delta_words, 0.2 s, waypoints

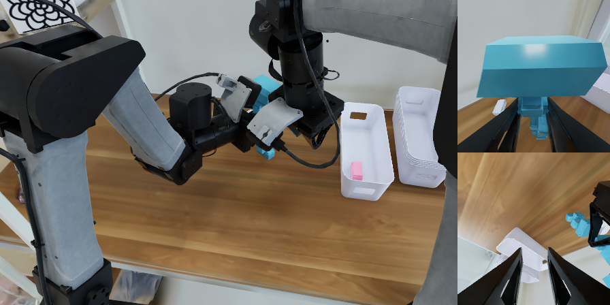R 110 390 402, 17 98 9, -59 3 81, 40. L 39 429 515, 74 21 64, 65 2 -76, 39. Camera 539, -5 72 69, 100 7 0

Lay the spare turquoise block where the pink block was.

R tipaway 0 open 1 L right 1 down 1 near 7 tipnear 1 tipright 1 close 5
